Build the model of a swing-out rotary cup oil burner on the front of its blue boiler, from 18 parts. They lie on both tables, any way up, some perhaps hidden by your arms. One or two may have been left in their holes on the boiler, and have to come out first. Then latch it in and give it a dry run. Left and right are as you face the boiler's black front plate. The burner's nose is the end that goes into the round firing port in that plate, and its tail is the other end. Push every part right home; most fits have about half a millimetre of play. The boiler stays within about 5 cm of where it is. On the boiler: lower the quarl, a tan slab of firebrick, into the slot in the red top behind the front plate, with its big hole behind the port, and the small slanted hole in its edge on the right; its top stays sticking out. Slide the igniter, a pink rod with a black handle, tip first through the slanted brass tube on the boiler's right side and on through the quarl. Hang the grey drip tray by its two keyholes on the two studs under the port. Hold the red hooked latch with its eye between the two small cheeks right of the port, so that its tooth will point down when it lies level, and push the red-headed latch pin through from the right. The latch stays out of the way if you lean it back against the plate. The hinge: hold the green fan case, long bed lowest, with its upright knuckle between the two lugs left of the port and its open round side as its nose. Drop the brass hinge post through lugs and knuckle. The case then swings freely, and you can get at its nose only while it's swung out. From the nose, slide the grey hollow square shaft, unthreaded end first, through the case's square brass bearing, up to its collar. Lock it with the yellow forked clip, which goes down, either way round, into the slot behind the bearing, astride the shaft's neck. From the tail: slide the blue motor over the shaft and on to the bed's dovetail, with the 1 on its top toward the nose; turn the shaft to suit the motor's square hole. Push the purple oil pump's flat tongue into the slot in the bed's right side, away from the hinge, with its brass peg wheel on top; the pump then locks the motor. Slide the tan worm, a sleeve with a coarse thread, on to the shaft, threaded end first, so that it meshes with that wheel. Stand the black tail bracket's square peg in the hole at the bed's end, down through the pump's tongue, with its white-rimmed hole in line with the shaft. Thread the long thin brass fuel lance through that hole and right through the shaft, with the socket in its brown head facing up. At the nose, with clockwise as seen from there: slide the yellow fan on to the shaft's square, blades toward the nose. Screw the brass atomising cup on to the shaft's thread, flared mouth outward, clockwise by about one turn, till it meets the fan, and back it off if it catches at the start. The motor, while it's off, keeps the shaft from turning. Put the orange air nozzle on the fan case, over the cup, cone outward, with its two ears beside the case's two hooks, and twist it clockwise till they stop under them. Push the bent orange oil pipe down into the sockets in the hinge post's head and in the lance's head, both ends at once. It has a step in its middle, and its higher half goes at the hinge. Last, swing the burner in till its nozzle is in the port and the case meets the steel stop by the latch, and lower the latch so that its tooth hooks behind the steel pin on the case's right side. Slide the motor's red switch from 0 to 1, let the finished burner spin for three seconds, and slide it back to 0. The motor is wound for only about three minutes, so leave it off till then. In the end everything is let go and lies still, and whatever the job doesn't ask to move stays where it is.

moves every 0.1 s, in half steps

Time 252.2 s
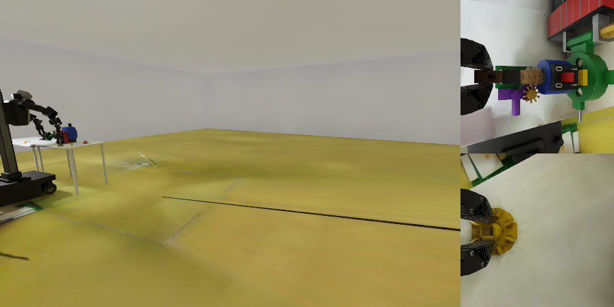C513 R000640999500600499574500568025e000520978 L000614999545586477452502412018e000524999

R500500500500500500476
R500500500500500500476
R500500500500500500476
R500494500 L500500506500502500490
R500486500 L502500510500506500490
R499468503 L504500520501512502490
R498456505 L505500526501514502490
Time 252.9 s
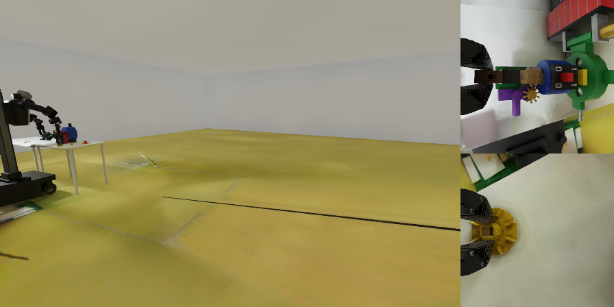C513 R000637999501600498574501568025e000518977 L000614999543587474447502416018e000525999

R499468507 L503502516500508500490
R500472504 L504502516500508500490
R498470501 L503502518500510500490
R500470506 L506502519500510500490
R498478505 L504502514500506500490
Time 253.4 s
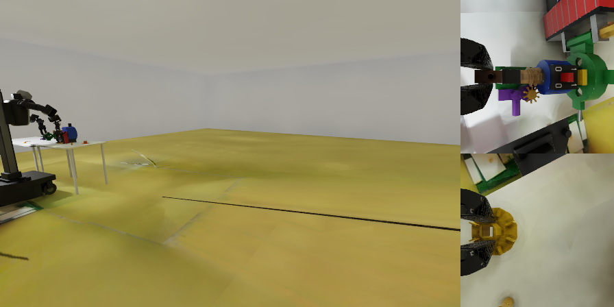C513 R000630999501600499574500568025e000514975 L000614999541586471440501420018e000528999

R500488504 L504502514500506500490
R499496503 L504502514500508500490
L504502516501508502490
L504502514501506502490
L505502513500506500490
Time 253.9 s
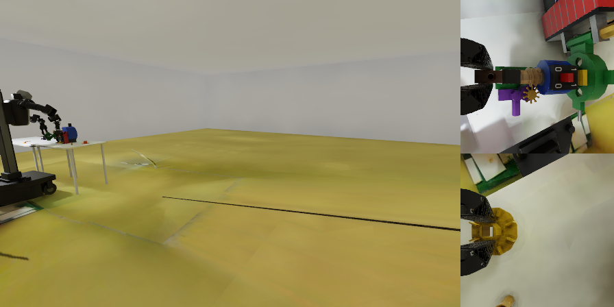C513 R000629999500600499574500568025e000514975 L000614999539586468435501424018e000529999

L504502514500508500490
L504502509
L502502504
hold
hold
R484496509508500508490
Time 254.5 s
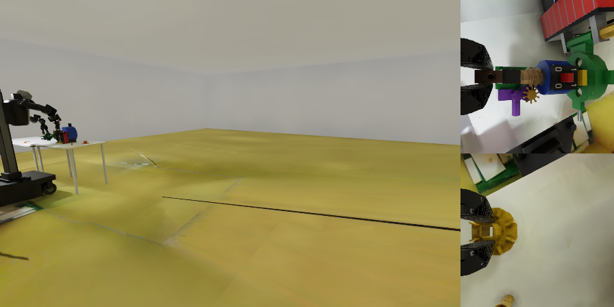C513 R000628999499600500574500568025e000513974 L000614999538586467433501426018e000530999

R467492518515498515490
R454488524525498522490
R441488529530498529490
R434486528532498534490
R428486530534498535490
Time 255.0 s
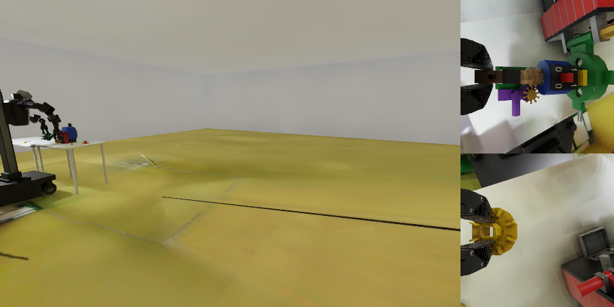C513 R000624999473592527571500570025e000507966 L000614999538586467432501426018e000530999

R429488528534498535490
R423488528533498536490
R423490528534498535490
R416488533538496538490
R413490530536496539490
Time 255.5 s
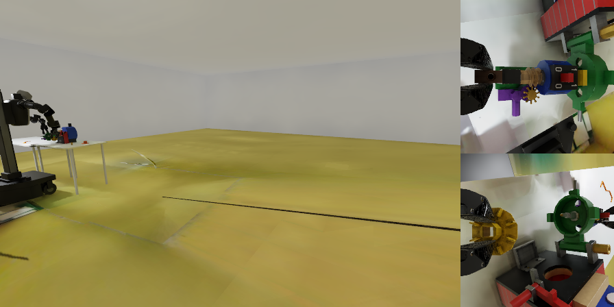C513 R000617999446566552569499572025e000511964 L000614999538586467432501426018e000530999

R414490532536496539490
R413490535537496541490
R418494537537496541490e446626532
R431502531532496534490e434624530
R445504530528500530490
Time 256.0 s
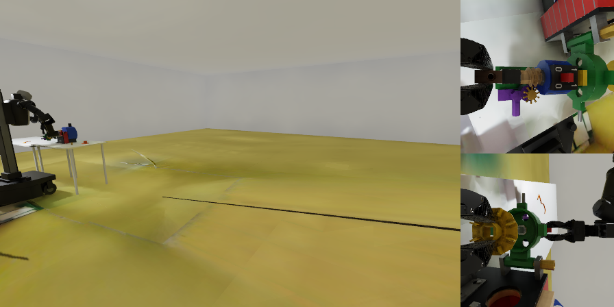C513 R000611999426517565566498575025e000539973 L000614999538586467432501426018e000530999

R464506522523500523490
R475510517516500517490
R479512517507500506490
R474508522
R485500515
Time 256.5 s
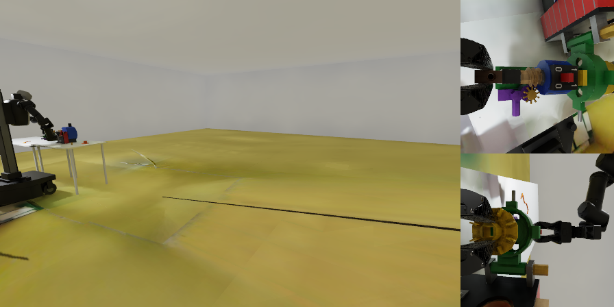C513 R000613999425504566566497575025e000552979 L000614999538586467432501426018e000530999

R492496506
hold
hold
R498500501499500503490
R500500500498502505490
R487502510
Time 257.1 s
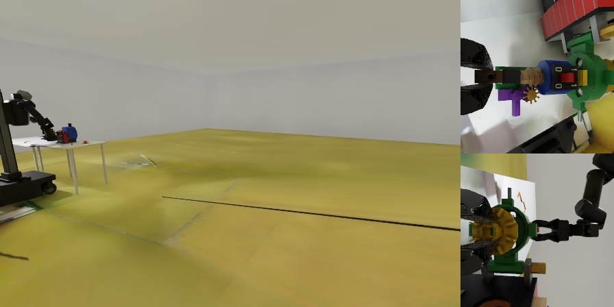C513 R000612999426502567567498574025e000552980 L000614999538586467432501426018e000530999

R473504518
R470500521
R474498520
R483500511
R490498507
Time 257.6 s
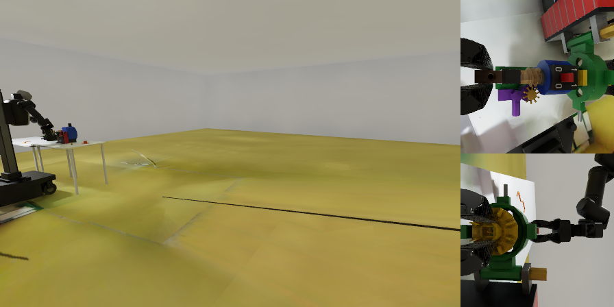C513 R000612999426503567567499574025e000554982 L000614999538586467432501426018e000530999

R493500505
R492498506
R492498506
R492500506
R490500507
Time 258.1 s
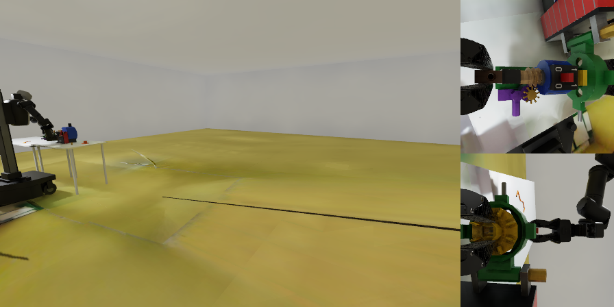C513 R000612999426502567567499574025e000555983 L000614999538586467432501426018e000530999

R492500506
R493500505
R492500506
R490498507
R490498507
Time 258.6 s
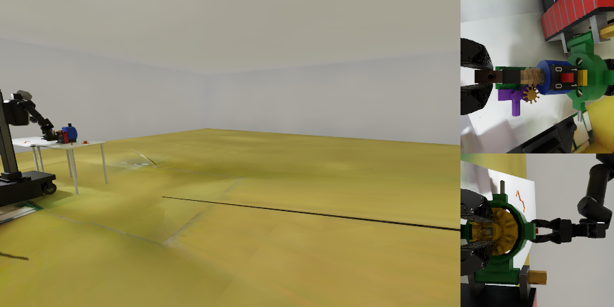C513 R000612999426503567567499574025e000555984 L000614999538586467432501426018e000530999

R492498506
R493500505
R494500502
hold
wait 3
R493500505500498500508
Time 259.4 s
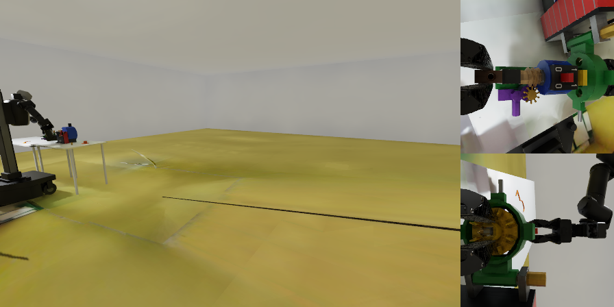C513 R000612999426503567567499574025e000555985 L000614999538586467432501426018e000530999

R491500508
R489500511
R489500509
R489500509
R492500508
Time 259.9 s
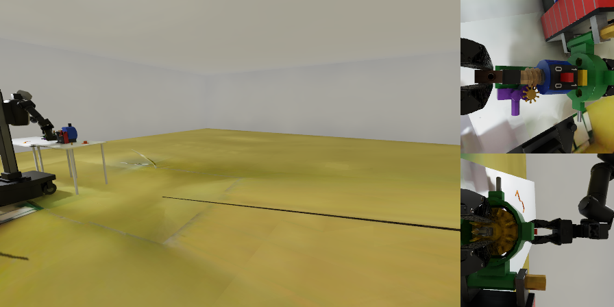C513 R000613999425503566566499575025e000556986 L000614999538587467433501426018e000530999

R492498506
R492498506
R492498506
R493498505
R493498505
R494498502
R494498502
R494496502
R494496502
R496498502
R496498502
R496498502
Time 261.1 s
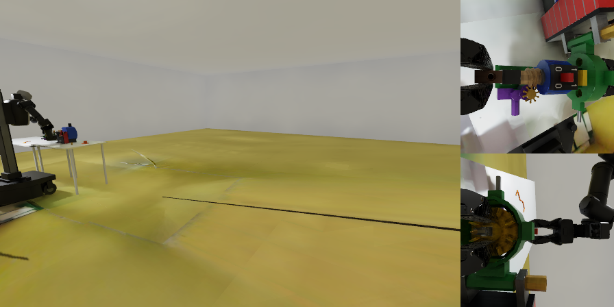C513 R000613999425503566566499575025e000556987 L000614999538587467433501426018e000530999

R496496502
R496496502
R496498502
R496498502
R496496502501500502514
R496498502501500502512
R498498501500500500509
hold
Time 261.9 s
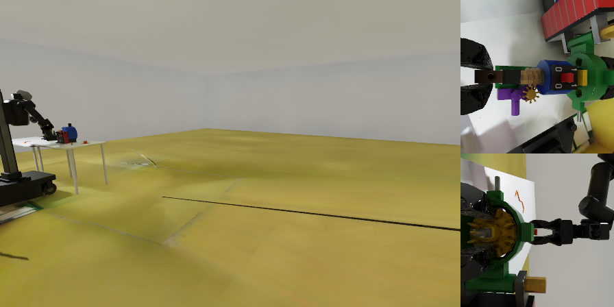C513 R000613999425503566566499575035e000556987 L000614999538587467433501426018e000530999

hold
hold
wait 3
R521498483
R541498463
R554502453
